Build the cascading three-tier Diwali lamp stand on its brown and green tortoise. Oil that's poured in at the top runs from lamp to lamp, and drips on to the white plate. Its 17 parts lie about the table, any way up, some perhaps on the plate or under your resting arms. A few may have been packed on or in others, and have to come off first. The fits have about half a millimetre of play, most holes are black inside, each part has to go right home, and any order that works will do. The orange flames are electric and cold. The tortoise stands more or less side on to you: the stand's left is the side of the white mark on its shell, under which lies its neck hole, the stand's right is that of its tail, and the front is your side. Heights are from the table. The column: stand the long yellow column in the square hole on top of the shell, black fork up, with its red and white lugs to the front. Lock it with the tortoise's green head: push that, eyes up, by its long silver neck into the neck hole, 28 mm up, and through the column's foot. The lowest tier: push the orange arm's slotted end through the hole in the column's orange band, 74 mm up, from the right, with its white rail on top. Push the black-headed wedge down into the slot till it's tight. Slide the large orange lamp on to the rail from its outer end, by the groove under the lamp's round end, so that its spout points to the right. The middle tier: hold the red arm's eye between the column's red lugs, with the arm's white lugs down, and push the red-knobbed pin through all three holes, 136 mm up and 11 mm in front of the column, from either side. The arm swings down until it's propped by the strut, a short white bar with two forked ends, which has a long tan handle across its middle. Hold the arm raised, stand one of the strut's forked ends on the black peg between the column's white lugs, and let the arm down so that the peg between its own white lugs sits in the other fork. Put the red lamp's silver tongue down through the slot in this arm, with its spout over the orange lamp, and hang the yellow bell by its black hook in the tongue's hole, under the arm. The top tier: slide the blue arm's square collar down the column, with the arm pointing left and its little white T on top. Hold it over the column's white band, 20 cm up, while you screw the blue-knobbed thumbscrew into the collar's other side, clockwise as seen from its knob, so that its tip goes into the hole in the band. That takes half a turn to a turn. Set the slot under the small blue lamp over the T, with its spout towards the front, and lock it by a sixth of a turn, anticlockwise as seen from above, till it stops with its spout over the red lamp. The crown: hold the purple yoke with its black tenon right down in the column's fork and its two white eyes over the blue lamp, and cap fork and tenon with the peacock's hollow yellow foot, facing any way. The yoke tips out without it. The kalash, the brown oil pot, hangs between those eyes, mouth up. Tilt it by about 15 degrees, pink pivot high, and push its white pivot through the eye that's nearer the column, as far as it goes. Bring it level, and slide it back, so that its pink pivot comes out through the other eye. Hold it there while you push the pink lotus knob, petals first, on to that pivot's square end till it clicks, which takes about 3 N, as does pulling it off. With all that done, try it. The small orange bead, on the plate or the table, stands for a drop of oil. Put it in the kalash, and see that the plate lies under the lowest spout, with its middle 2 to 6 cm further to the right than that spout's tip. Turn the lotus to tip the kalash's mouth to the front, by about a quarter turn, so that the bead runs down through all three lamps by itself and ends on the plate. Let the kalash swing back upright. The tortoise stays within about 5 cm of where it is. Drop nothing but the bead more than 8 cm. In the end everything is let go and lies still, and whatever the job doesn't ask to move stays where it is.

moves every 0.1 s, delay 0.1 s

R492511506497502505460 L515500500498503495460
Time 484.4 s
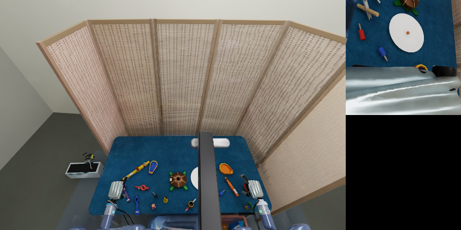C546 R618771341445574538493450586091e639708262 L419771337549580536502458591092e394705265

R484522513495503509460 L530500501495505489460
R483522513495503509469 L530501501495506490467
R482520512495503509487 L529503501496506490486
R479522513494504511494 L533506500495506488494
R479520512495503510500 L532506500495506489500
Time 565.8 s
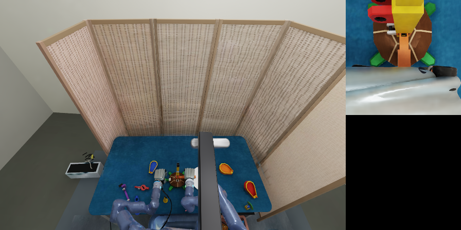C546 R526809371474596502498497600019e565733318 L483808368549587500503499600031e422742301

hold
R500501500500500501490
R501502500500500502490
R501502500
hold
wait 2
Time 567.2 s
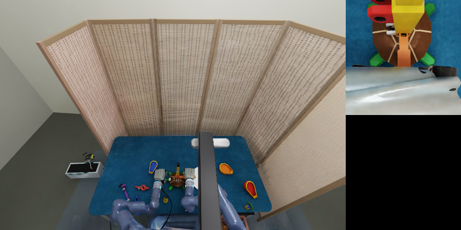C546 R525809371472596503499497600019e565733317 L483808368549587500503499600031e422742301

hold
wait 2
R499499499
R500499498500501499490
R500498497500502498490
R500498497
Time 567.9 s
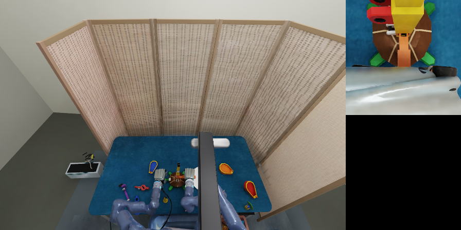C546 R525809371473596503500497600019e564733317 L483808368549587500503499600031e422742301

R500499498
Re496495501
Re496495501
hold
R498500499
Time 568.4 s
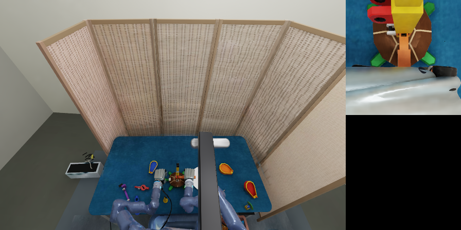C546 R525808370474596503501497600019e562732317 L483808368549587500503499600031e422742301

R495500499
R494500499
R492500499
R500500500500500500490
R500500500
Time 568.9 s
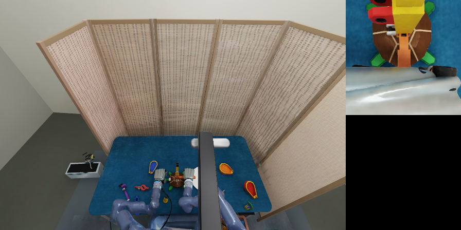C546 R525808370475597504502497600019e561733317 L483808368549587500503499600031e422742301

hold
hold
hold
R500501501
R500501501500498502490
R500501501499497502490
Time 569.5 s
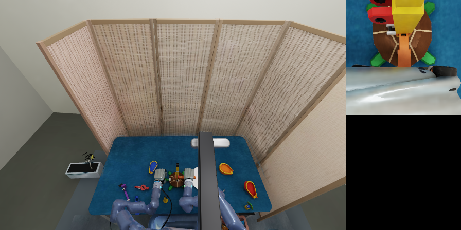C546 R525809370474597503501497600019e561732317 L483808368549587500503499600031e422742301

R501501501499498502490
hold
hold
hold
hold
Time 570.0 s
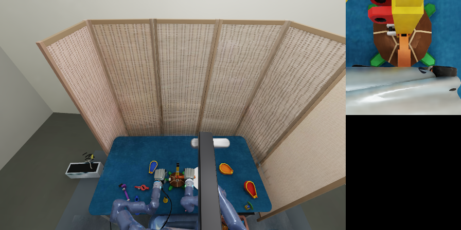C546 R525809371472596502499498600019e563732318 L483808368549587500503499600031e422742301

R497501500
R494501500
R494500500
R500500500
R500500500500500500490
hold
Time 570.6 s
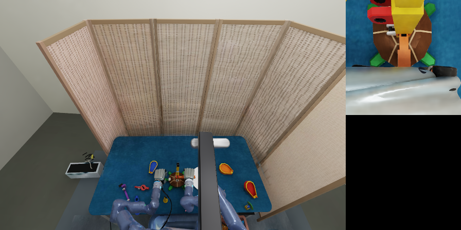C546 R525809371473596502500498600019e563732317 L483808368549587500503499600031e422742301

hold
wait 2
R500499499
R500499499500501499490
R500499498
R500498498500501498490
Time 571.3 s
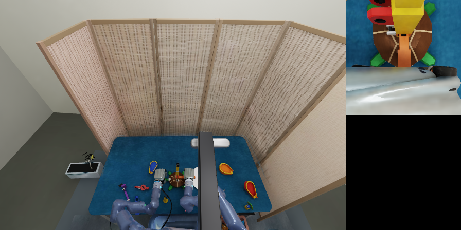C546 R525809371474596502501498600019e562732317 L483808368549587500503499600031e422742301

R500499498
hold
hold
hold
R498500499
R495500499
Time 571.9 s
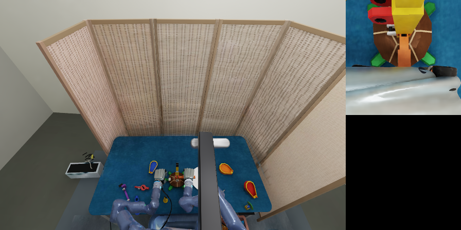C546 R525808370475597503501497600019e561732317 L483808368549587500503499600031e422742301

R494500499
R500500500
R500500500500500500490
hold
hold
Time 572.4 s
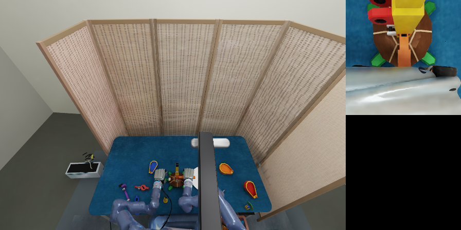C546 R524808370476597503502498600019e560732317 L483808368549587500503499600031e422742301

hold
hold
R500499500500500499490
R501498500500499498490
R501498500
hold
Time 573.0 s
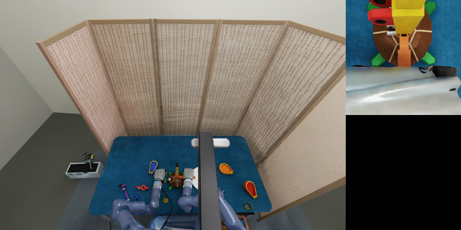C546 R524808370477597503502498600019e560732317 L483808368549587500503499600031e422742301

hold
hold
R498499500
R494499500
R494499500
R500500500
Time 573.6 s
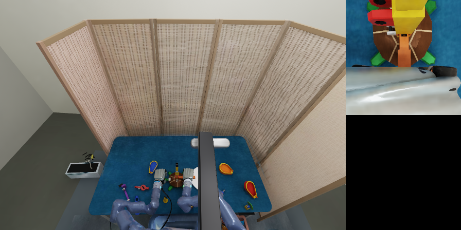C546 R524808370479598503502498600019e559732316 L483808368549587500503499600032e422742301

R500500500500500500490
hold
hold
hold
hold
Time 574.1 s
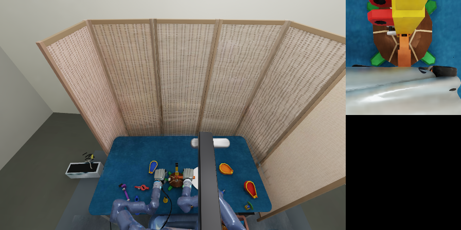C546 R524808370478598502502498600019e558732316 L483808368549587500503499600032e422742301

hold
R500499500500500498490
R500498500
R500498500500500498490
R501497500500500497490
R501497501e492492500
R501498501e493493500
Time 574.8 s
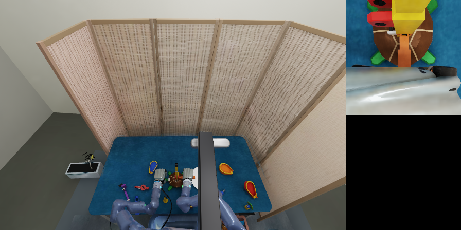C546 R524808369481598502502499600019e557731316 L483808368549587500503499600032e422742301

R501498502
R501498502
R501498502
R501498501
R501498501
R501498501
R500500500
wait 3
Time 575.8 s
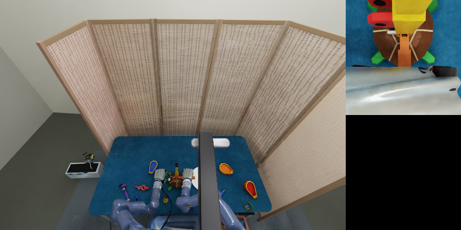C546 R524808369482598502502498600019e556730316 L483808368549587500503499600032e422742301

hold
R500500500500500501490
R500501500500500502490
R500502500501500502490
R500502500501500502490
R500502500501500503490
R500502500501500503490
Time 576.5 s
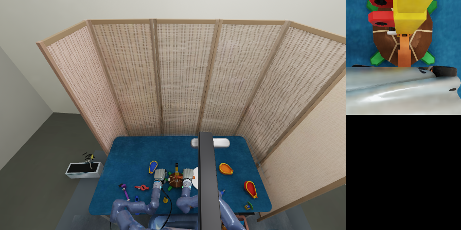C546 R524808369481598503502497600019e556731316 L483808368549587500503499600032e422742301

R501502500e498496501
R501503500501500502490e497495501
R501503500501500502490
R501503500501500503490
R501502499
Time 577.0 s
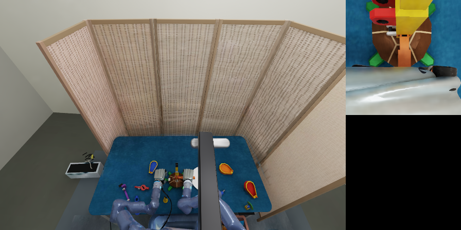C546 R524809370476597506502495600019e556730316 L483808368549587500503499600032e422742301

R502501499
R502501500
R501502500
R501502499
R501502499
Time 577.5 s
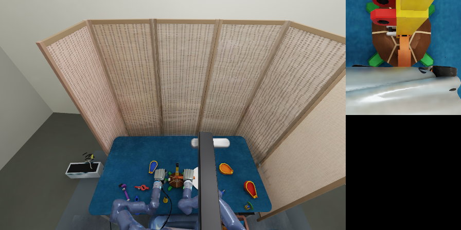C546 R524809370475597506502494600019e556730316 L483808368549587500503499600032e422742301

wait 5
R498500499
R496500499
R493500499
R491500499
R490500500
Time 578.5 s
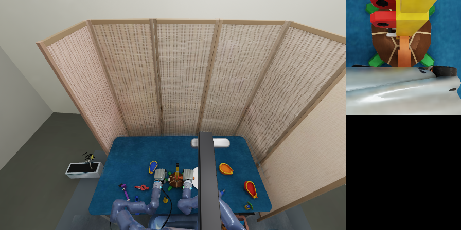C546 R523809369475597506503494600019e555731316 L483808368549587500503499600032e422742301

R491500500
R491500499e489495498
R500500500500500500490
R500500500
hold
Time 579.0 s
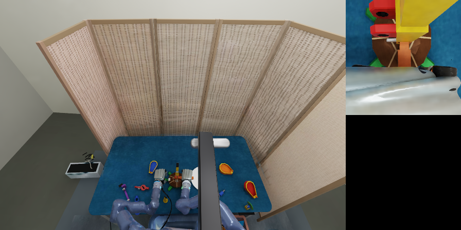C546 R521809369475597506503494600019e552730315 L483808368549587500503499600032e422742301

hold
hold
R497500500
R494500499
R500500500
R500500500
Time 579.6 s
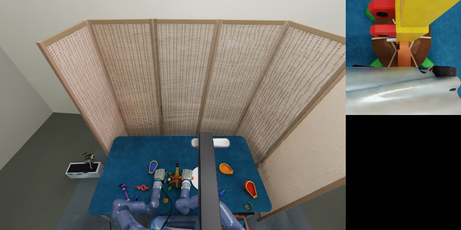C546 R521809369476597507503494600020e552730315 L483808368549587500503499600032e422742301

hold
hold
hold
R496500500
R493500500
R492499500
